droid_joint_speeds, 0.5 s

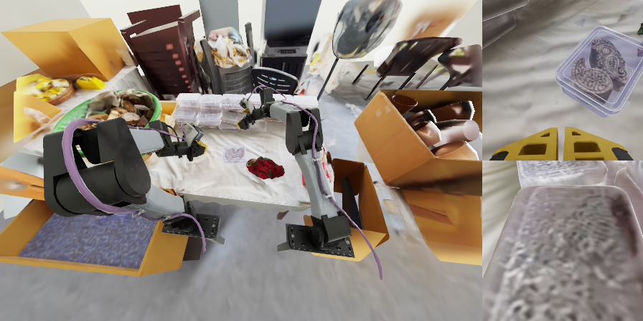R joints 19 154 132 -21 -51 -36, 555 105 83, 16 89 -43, 98 -19 -1, 89. L joints 27 82 39 -23 54 62, 304 235 115, 58 -61 -53, -73 -69 0, 0. Camera -77 4 569, 57 11 -81, 12 -99 -5

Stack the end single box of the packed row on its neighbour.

[0.01, 0.03, 0.06, -0.01, 0.01, 0.02, 0.18, 0.00, 0.00, 0.00, 0.00, 0.00, 0.00, 1.00]
